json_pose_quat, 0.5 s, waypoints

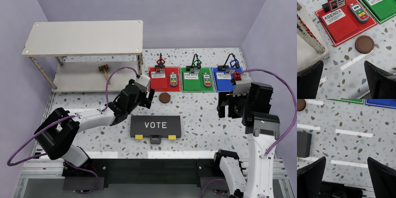R 198 -311 240, 73 10 -68, 13 -99 0, 75. L 334 28 126, 79 -46 -40, -51 -86 0, 78. Camera -176 -5 964, 49 2 -87, 0 -100 -2
{"right": {"position": [0.198, -0.311, 0.240], "rotation": [0.026, -0.913, -0.062, -0.402], "gripper": 0.075}, "left": {"position": [0.334, 0.028, 0.126], "rotation": [0.144, 0.806, -0.220, 0.531], "gripper": 0.078}}

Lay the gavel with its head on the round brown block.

{"right": {"gripper": 0.076}, "left": {"position": [0.434, 0.217, 0.130], "rotation": [-0.040, 0.800, 0.044, 0.596]}}
